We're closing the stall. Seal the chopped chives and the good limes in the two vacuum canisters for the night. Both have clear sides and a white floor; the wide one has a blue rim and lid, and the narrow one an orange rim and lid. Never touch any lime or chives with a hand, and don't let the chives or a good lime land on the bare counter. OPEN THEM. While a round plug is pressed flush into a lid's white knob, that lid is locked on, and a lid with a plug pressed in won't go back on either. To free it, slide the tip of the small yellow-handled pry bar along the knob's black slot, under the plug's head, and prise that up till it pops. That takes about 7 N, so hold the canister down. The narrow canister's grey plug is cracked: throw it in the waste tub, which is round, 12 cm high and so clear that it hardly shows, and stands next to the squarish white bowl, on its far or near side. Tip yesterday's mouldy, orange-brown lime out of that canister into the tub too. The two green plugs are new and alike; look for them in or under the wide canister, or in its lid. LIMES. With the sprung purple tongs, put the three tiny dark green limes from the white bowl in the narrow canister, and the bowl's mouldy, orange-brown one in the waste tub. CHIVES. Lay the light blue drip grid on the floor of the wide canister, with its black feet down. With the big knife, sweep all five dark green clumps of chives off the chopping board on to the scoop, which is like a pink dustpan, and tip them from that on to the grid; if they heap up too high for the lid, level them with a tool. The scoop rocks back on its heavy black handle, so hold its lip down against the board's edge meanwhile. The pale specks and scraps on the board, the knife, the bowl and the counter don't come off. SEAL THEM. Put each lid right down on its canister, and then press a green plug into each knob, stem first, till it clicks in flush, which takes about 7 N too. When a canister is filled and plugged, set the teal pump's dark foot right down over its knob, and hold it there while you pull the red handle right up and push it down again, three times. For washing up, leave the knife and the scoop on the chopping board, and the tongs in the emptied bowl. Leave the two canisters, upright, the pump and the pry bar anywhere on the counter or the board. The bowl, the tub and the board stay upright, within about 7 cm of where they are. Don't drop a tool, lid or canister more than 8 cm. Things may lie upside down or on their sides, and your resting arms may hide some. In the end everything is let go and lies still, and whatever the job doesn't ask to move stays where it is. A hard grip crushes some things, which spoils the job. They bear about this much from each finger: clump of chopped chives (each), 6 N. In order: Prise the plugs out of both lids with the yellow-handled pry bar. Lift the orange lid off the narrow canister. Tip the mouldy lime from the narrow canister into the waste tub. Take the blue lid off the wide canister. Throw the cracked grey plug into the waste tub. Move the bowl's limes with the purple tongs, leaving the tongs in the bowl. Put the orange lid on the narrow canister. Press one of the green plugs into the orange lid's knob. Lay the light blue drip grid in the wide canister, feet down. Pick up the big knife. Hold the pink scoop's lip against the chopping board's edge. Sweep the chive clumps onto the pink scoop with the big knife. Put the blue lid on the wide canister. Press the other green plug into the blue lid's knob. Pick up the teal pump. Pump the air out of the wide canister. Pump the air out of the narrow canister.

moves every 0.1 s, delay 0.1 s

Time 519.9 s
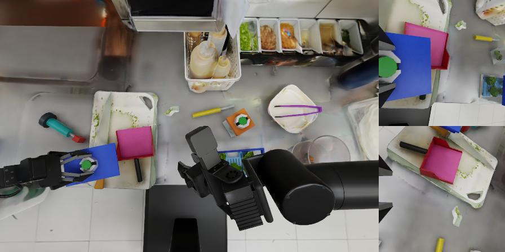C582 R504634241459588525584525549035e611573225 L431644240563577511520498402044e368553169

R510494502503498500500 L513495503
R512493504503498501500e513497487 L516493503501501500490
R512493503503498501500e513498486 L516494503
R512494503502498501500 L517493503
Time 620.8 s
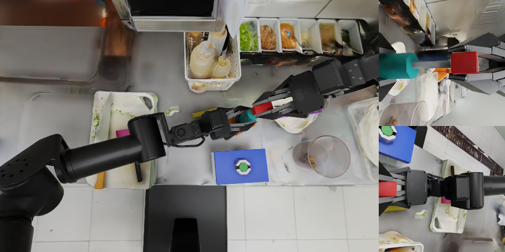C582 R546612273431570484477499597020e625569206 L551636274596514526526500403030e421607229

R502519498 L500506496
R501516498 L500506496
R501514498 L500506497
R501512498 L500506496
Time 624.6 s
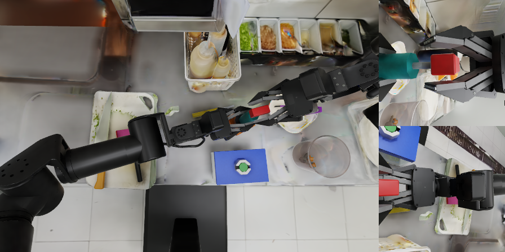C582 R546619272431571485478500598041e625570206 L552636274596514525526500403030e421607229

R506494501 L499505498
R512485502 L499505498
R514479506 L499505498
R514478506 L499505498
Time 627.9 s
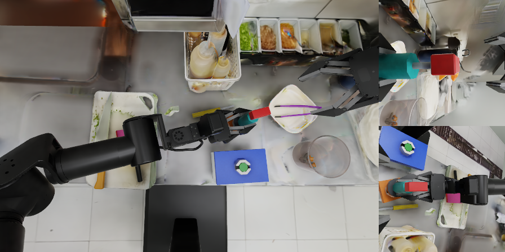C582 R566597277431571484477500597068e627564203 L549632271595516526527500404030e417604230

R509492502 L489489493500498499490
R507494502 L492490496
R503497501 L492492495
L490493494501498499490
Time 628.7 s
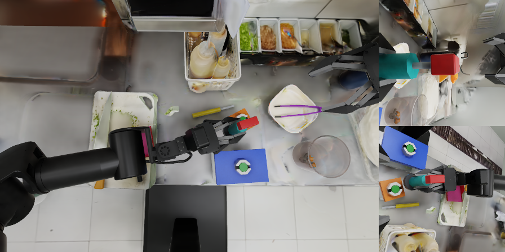C582 R569594277431571484478500598069e627563203 L540630265594517531531500405030e407602225

L491494495
L491495494500498499490
L490494494
L489494492501498499490
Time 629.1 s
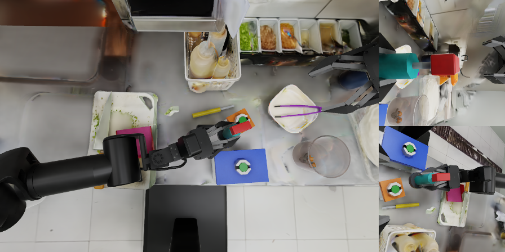C582 R569594277431571484478500598069e627563203 L536630262593517534534500406030e403602223

L488494493501497498490
L488494492501498498490
L488495493501498499490
Re500494500 L488494493500497499490
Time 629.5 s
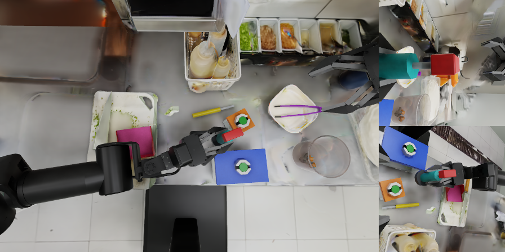C582 R569594277431571484478500598069e627563203 L531630259592516537537501407030e399601219

Re500494500 L493494495
L493494495
L490494494501498498490
L488495494501497498490
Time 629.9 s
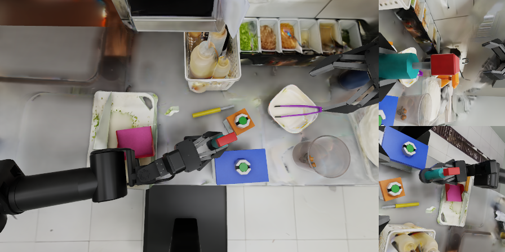C582 R569593277431571484478500598069e627562203 L527630256591517539539500408030e395600216

L488495492
L488494493501498499490
L488495493501497499490
L489495492500497499490
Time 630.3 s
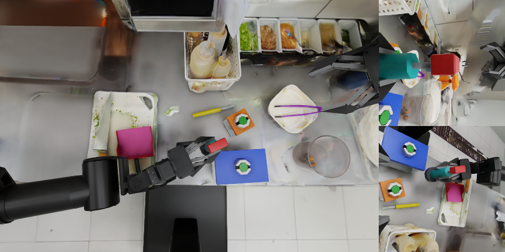C582 R569594277431571484478500598069e627562203 L522630253589516542542501409030e391599213

L490495494
L491497495501498498490
L490499494501497498490
L489502492500497499490
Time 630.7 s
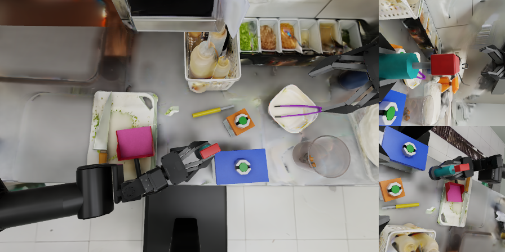C582 R569594277431571484478500598069e627562203 L518630250588516545545501411030e388598209

L489500493501497499490
L489500494501497499490
L492500495
L494503496500497498490
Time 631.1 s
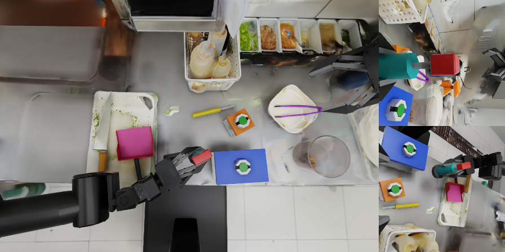C582 R569594277431571484478500598069e627562203 L514633247586516548548501412030e386597205

L494506498500496498490
L494510497500497499490
Re500494500 L495508498501497499490
Re500494500 L495508498500497499490
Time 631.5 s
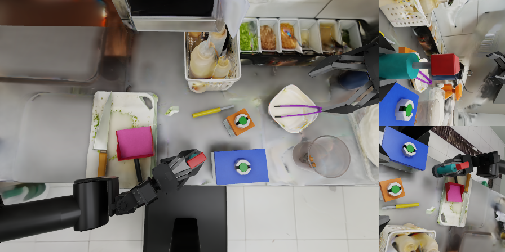C582 R569594277431570484478500598069e627562203 L511637245584516552552501415030e385598203

L497505498
L499506500501498499490
L500508502501497499490
L501510501
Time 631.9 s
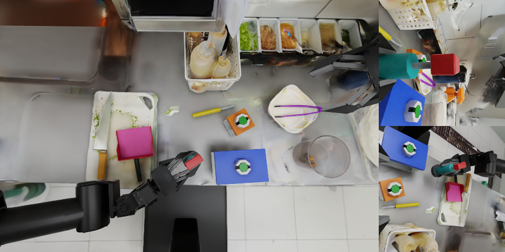C582 R569594277431571484478500598069e627560203 L509642244583516554555501416030e386600202

L500509501501498498490
L500510501501497498490
L500511501
L501509501500498499490
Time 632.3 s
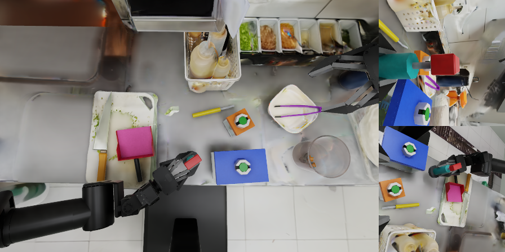C582 R569594277431571484478500598069e627560203 L509648244581516557557501418030e388603201

L500509502
L501508501501498498490
L501508502
L501507502500498499490
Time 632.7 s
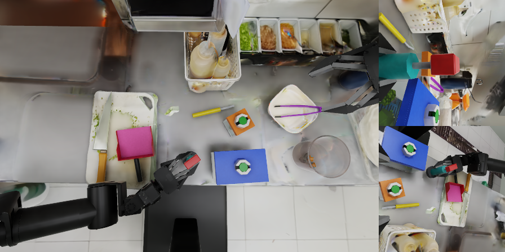C582 R569594277431571484478500598069e627560203 L509653244580515559559501419030e390606200

L500505502
L501503502
L501503502
L501502503501499498490
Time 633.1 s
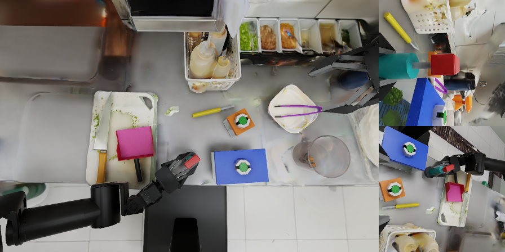C582 R569594277431571484478500598069e627560203 L509657244579516560560501420030e392608200

L501502502
L501501502
L501498503
L501498503
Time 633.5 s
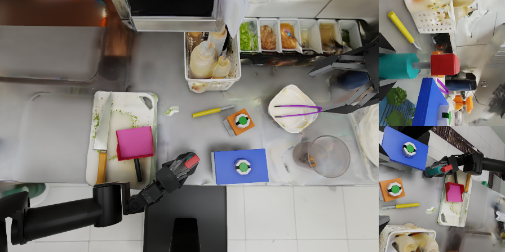C582 R569594277431571484478500598069e627560203 L509660243578516560561501420030e393610199

L501499503
L501499503
Re500494500 L501499503
Re500494500 L501499502
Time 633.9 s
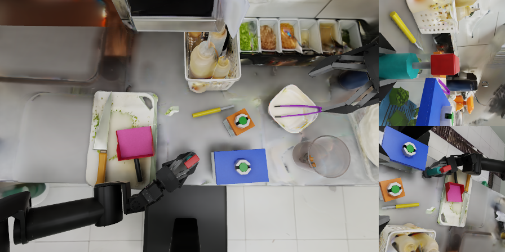C582 R569594277431570484478500598069e627560203 L509661244578516560561501421030e394610199

L501498502
L501498503
L501499503
L501500503
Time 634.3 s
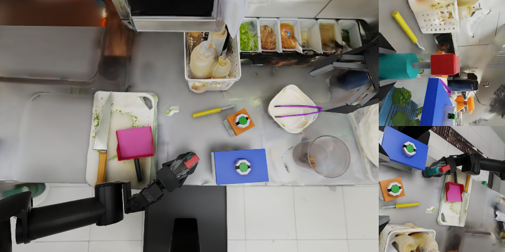C582 R569594277431571484478500598069e627559203 L509663244578516560561501421030e395611199

L501499502
L501499502
L501498503
L501498503501499500528
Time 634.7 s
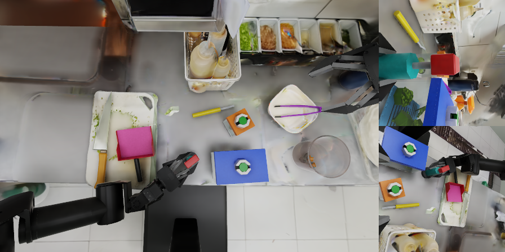C582 R569594277431571484478500598069e627559203 L509664243579515560561500421030e395612199

L500498503501499500528
L501496502500499499521
L501495503500499498506
L501495503
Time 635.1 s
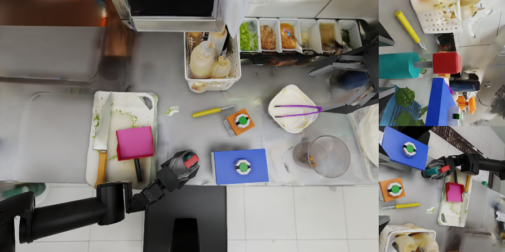C582 R569594277431571484478500598069e627559203 L509664243578515561561501421056e396612199

L500497503
L499499502
hold
hold
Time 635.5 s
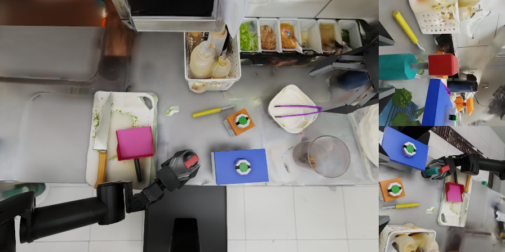C582 R569594277431571484478500598069e627559203 L509663244578514561562500421057e396612199

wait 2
L496498497
L492495493
L490495491
L491494491
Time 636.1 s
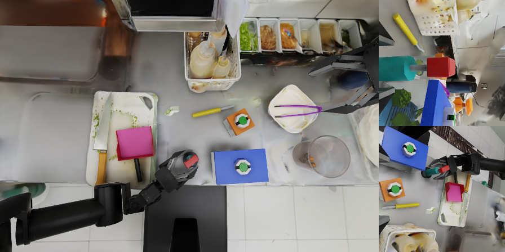C582 R569594277431571484478500598069e627559203 L507662243578514561562500421057e394611198

L492492492
L492490492
L491490492
L491490492
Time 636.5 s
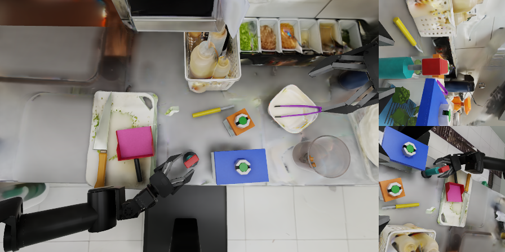C582 R569594277431571484478500598069e627559203 L503658240578514561562500421057e390608197

L493492494
L495491495500501501506
L495488496501501501506
L495485497
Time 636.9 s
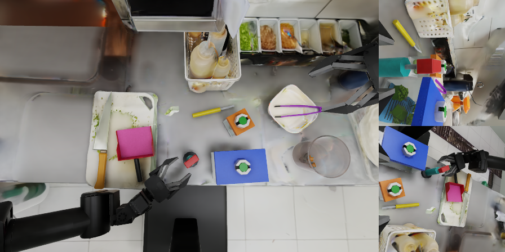C582 R569594277431571484478500598069e627559203 L501655238578515561562500421060e387604195

L496486497
L496486497
L496487497
L497486498500500500507
